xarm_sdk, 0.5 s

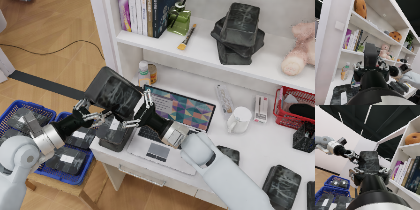R 503 190 372, 31 93 19, 81 -36 46, 100. L 486 211 371, 83 -56 -1, -53 -79 31, 82. Camera 87 -55 1003, 55 16 -82, 27 -96 0
right.set_servo_cartesian([503.2, 190.3, 372.5, 67.8, -60.2, -178.7])
right.set_gripper_position(835)
left.set_servo_cartesian([486.0, 211.4, 371.5, 92.5, -71.7, 53.6])
left.set_gripper_position(681)

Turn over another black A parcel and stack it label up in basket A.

right.set_servo_cartesian([503.2, 190.3, 372.4, 67.6, -60.2, -178.4])
right.set_gripper_position(491)
left.set_servo_cartesian([486.5, 211.3, 369.3, 93.0, -71.9, 53.0])
left.set_gripper_position(51)
